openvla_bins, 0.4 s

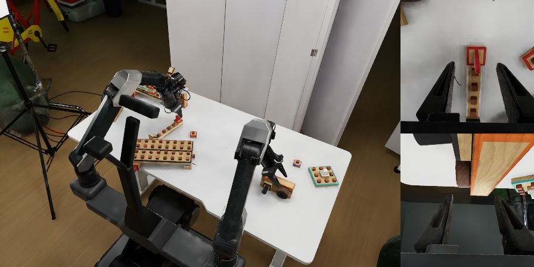R 309 174 1194, 55 79 29, 51 -59 63, 53. L -115 -98 1490, 23 50 83, 74 46 -49, 57. Camera 1042, 0 -72 -69

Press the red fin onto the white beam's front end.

128 128 128 126 127 129 144 130 138 138 128 129 129 156
